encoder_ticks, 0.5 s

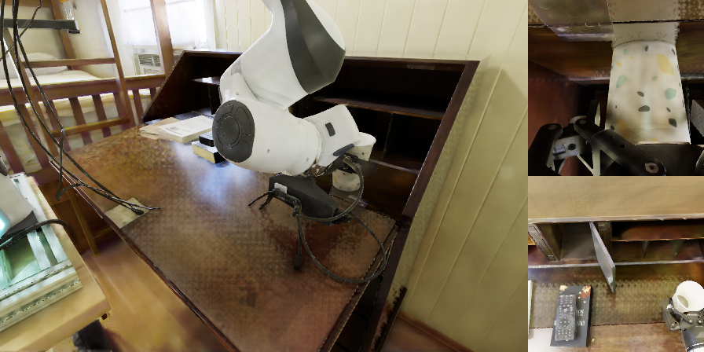R joints -22 41 -30 -111 124 120 -139, 566 -461 47, 91 -4 -42, 5 100 0, 88. Camera 71 -670 285, 64 60 -47, 68 -73 -1
1800,2515,1708,787,3461,3418,465,88

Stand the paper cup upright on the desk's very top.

1797,2511,1711,784,3460,3417,463,88
